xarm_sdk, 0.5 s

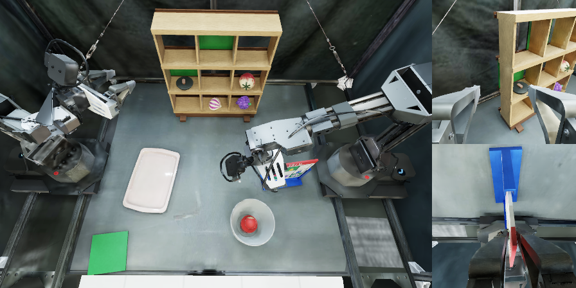R -39 -201 154, 7 -48 -88, 99 16 0, 5. L 140 237 308, 83 -52 -18, -53 -85 0, 60. Camera -259 -7 723, 46 -1 -89, 1 -100 2
right.set_servo_cartesian([-39.4, -201.4, 154.2, -179.8, 28.8, 99.1])
right.set_gripper_position(68)
left.set_servo_cartesian([140.2, 236.9, 308.4, -179.3, -79.5, -32.8])
left.set_gripper_position(847)

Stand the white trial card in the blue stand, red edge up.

right.set_servo_cartesian([-39.4, -198.4, 138.7, -179.9, 28.2, 98.6])
right.set_gripper_position(0)
left.set_servo_cartesian([140.2, 236.8, 308.5, -179.3, -79.6, -32.8])
left.set_gripper_position(850)
